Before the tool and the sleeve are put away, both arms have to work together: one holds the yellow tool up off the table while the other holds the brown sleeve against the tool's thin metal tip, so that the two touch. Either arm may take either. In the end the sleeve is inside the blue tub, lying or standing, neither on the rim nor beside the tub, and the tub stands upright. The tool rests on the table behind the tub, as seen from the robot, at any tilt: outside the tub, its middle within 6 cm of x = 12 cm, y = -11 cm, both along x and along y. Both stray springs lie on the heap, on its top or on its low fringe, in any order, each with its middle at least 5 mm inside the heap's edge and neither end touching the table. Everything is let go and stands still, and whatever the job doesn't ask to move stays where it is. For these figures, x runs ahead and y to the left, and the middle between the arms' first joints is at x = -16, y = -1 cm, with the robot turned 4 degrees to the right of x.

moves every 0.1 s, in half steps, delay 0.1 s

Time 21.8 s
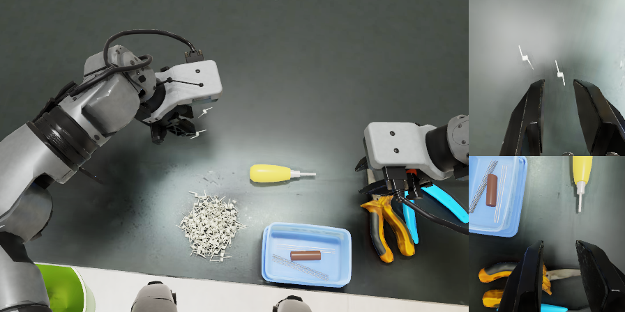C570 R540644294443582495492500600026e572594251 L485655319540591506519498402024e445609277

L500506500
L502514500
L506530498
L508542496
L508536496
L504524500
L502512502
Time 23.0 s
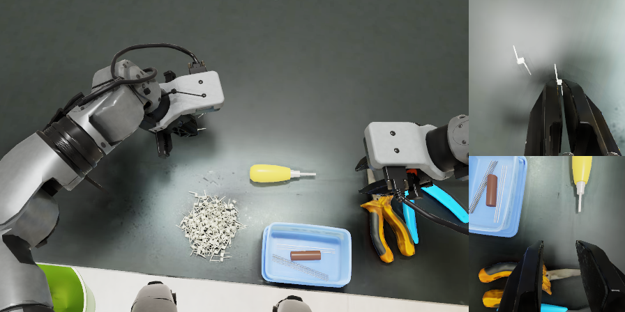C570 R540644294443582495492500600026e572594251 L486661319541591508519499402004e446613277

L502508494
L502508494
L502508494
L500506494
L500506496
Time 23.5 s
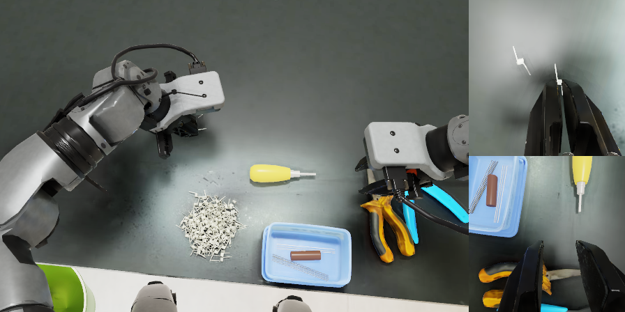C570 R540644294443582495492500600026e572594251 L486661319541591508520500402004e446613277

L500506496
L500506496
L500506496
L500506496
L500506496
L500506496
L500506496
L500506496
L500506496
L500506496
L501490490498504500497
L501474486498506500497
L506454462498516500497
L509434449502520500497
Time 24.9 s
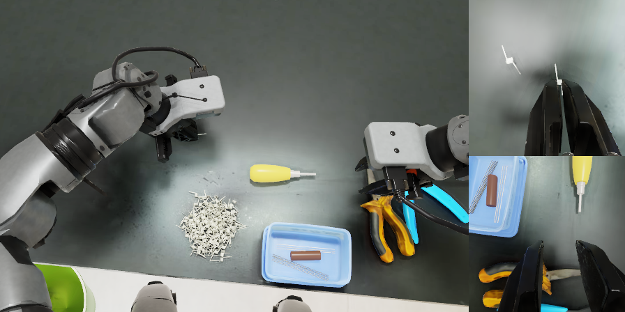C570 R540644294443582495492500600026e572594251 L486660316541591505517497401004e444613276

L518446425504524498497
L523466411504526498497
L524480398504526496497
L524484391504526498497
L521492405504522496497
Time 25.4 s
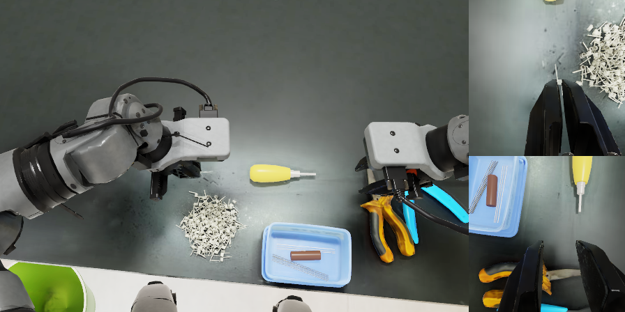C570 R540644294443582495492500600026e572594251 L489654297540591496499496400004e438611273

L518498421506518498497
L510502457506508498497
L507502480506504498497
hold
L502496504
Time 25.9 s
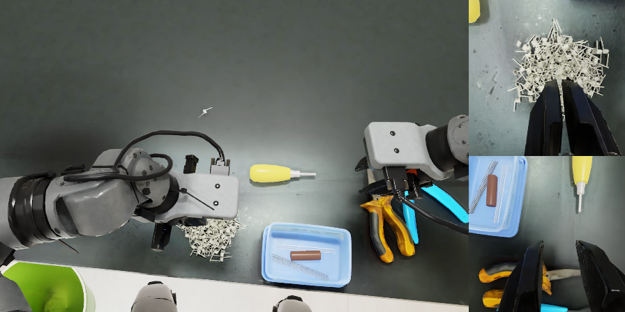C570 R540644294443582495492500600026e572594251 L491656283541591493489497401004e436614271

L502494508
L502494508
L502494506
L502494506
L500494506
L500496504
L500496504
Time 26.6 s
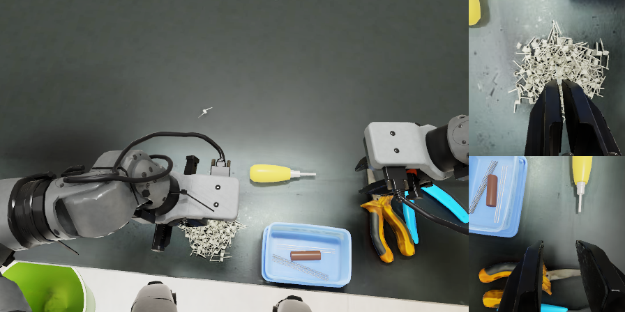C570 R540644294443582495492500600026e572594251 L491655284541591494489498401004e436614271

L500498504
hold
hold
hold
hold
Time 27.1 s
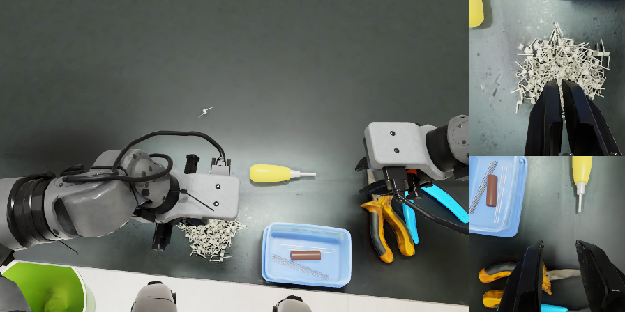C570 R540644294443582495492500600026e572594251 L492655284542591494488499401004e436614271

L498506502
L500510506
L500512504
L498512504
L500508500498500500514
L500506498498500502509
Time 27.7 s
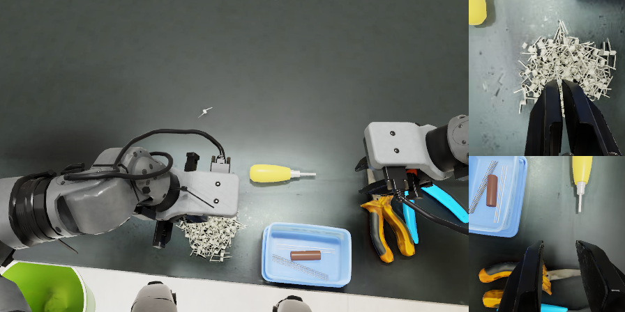C570 R540644294443582495492500600026e572594251 L492656285542591494489499401004e435614271

L500506498500500502506
L500504498
hold
hold
L498490508500498500500
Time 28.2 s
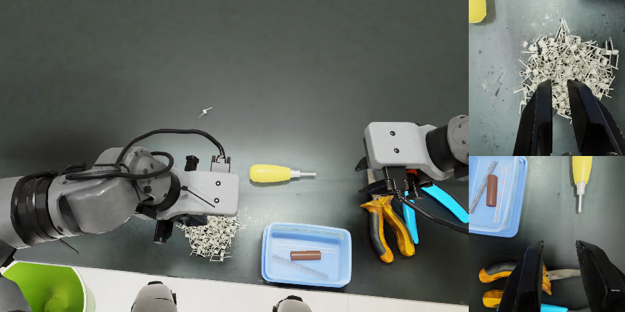C570 R540644294443582495492500600026e572594251 L492657285541591494489499401013e436614271

L497478520
L494478566500482500500
L490486607500470500500
L485498631498462500506
L483502635498462500506
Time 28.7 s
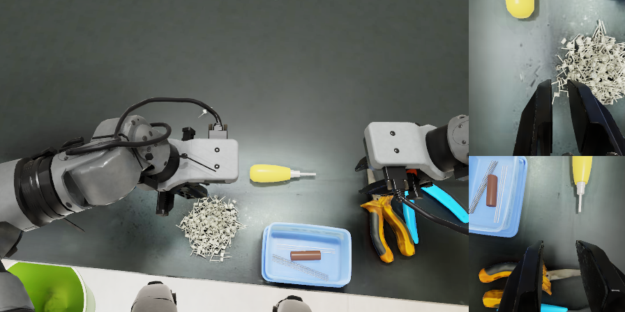C570 R540644294443582495492500600026e572594251 L491654297542591498499499400014e439611273

L481504627500462500506
L481502619502464502500
L481500597502470502500
L483498583502476502500
L483498557500484500500
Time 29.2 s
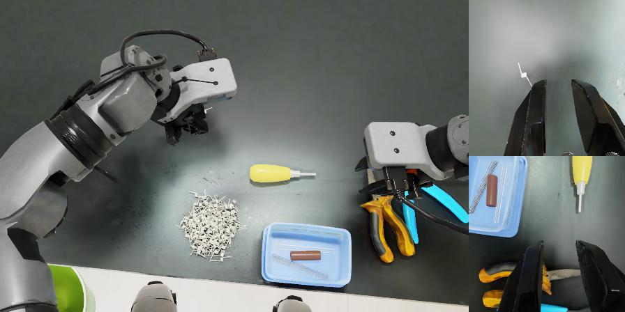C570 R540644294443582495492500600026e572594251 L489655321540591508523498403020e449610279

L488496539502490500500
L489494521502494500500
L497492510
L498492506
L500492504
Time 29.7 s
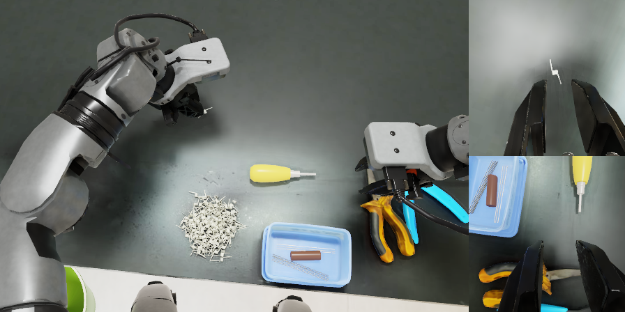C570 R540644294443582495492500600026e572594251 L487656327540591510530498404020e454609280

L502492504
L502492504
L502494502
hold
hold
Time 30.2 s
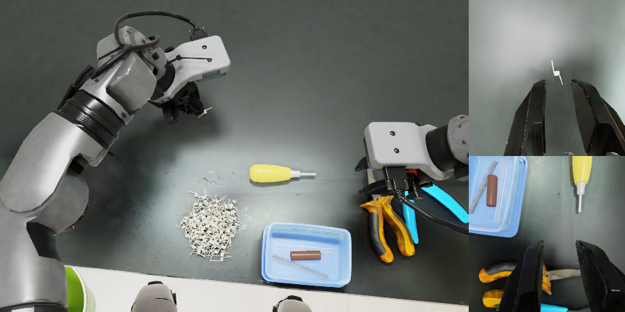C570 R540644294443582495492500600026e572594251 L487655327540591511529499404020e455609280

hold
L502506500
L502514502
L504530502
L504546502
L500542500
L498530502
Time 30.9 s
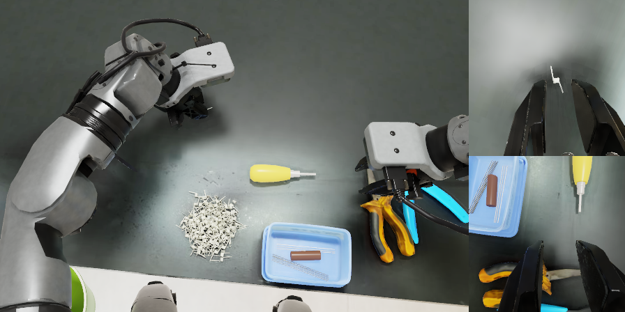C570 R540644294443582495492500600026e572594251 L489658327540591511529498404020e456610280

L496516502
L498510500
L496508498498498502480
L496508498498498502480
L496508496498500500491
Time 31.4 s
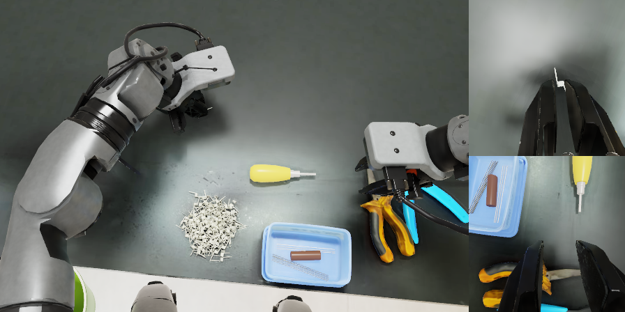C570 R540644294443582495492500600026e572594251 L489661328540591512529499404007e457612280

L496508496
L498506496
L498506496
L498506496
L498506496
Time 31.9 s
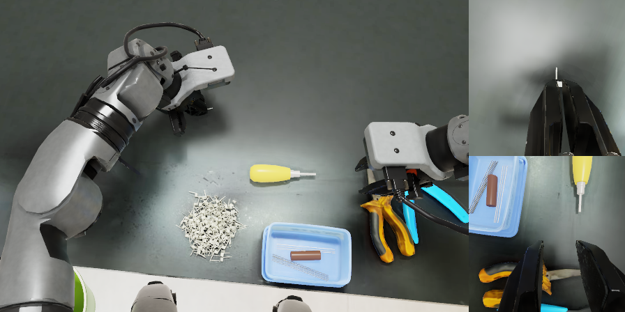C570 R540644294443582495492500600026e572594251 L489661328540591512529500404004e457612280

L498506496
L498506498
L498506498
L498506498
L500504498
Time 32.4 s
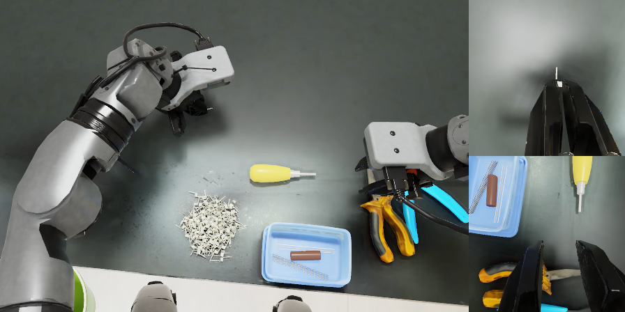C570 R540644294443582495492500600026e572594251 L489661328541591512528500404004e457612280

L500504496
L500504496
L498504498
L498506498
L498506498
L500504498
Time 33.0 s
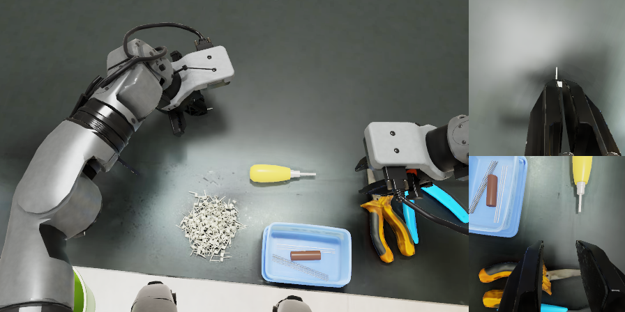C570 R540644294443582495492500600026e572594251 L489661328541591512528500404004e457612280

L500504498
L500486492498502502497
L499468486498506502497
L504448466500516500497
L512430455504524498497
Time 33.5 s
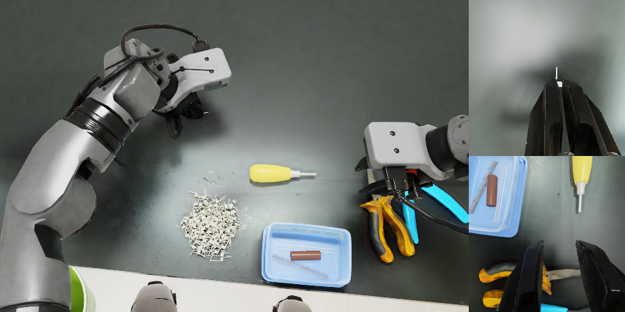C570 R540644294443582495492500600026e572594251 L487660326539592508528497404004e454611279

L519440437506526496497
L526460422506526494497
L525474408506526494497
L525476400506528494497
L524476391506532494497
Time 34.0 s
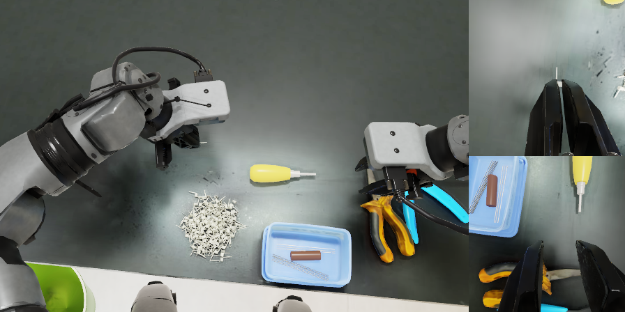C570 R540644294443582495492500600026e572594251 L488654309539592501512496401004e442610276

L524476383506532492497
L522482389508530492497
L520488399508526494497
L515494437508516496497
L510498469508508496497
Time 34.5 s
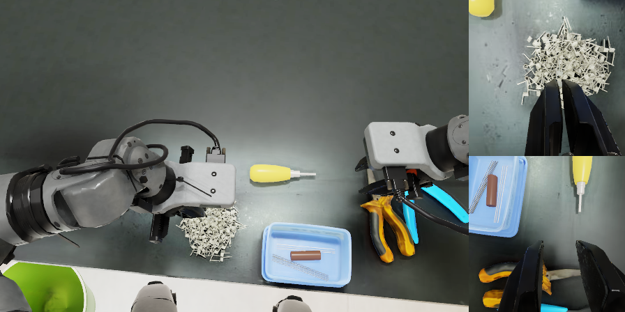C570 R540644294443582495492500600026e572594251 L491654284541591492492495400004e436614271

L508496496506502496497
L508492502506502496497
L506490506506500496497
L506490508506502496497
L506490508504502496497
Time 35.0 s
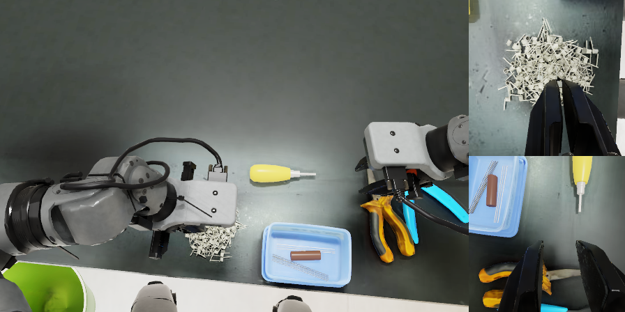C570 R540644294443582495492500600026e572594251 L491655281541591493490496401004e435616270

L506490508504502496497
L504492506
L502494506
L502494504
hold
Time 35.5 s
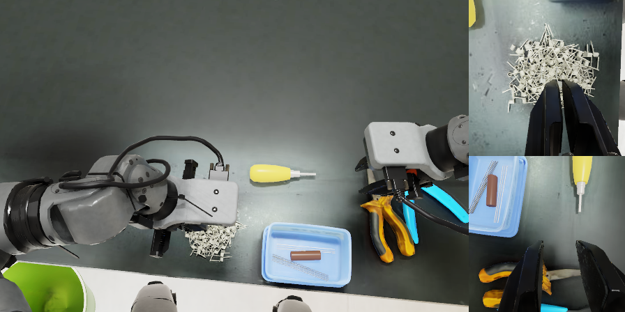C570 R540644294443582495492500600026e572594251 L492654282542590493489498401004e435615271

hold
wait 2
L500506504
L503512510
L502514508
L500514504
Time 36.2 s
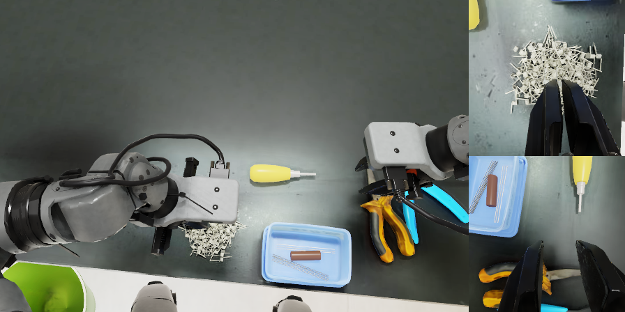C570 R540644294443582495492500600026e572594251 L492655283543590494489498401004e435615271

L500508498500500500514
L500506498500500500509
L500504498500500500506
L500504498
L500504498
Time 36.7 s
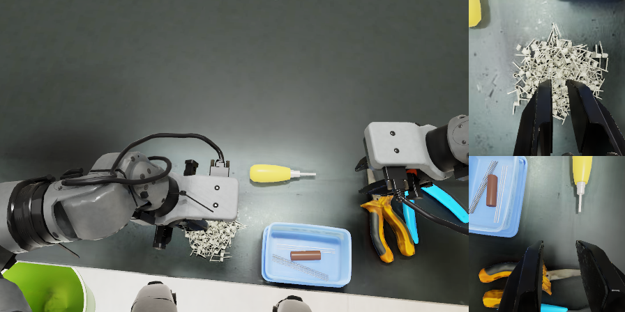C570 R540644294443582495492500600026e572594251 L492656283543590494490498401013e435616270

hold
L496488498
L492474498
L464458508500500496504
L441450515497500490500
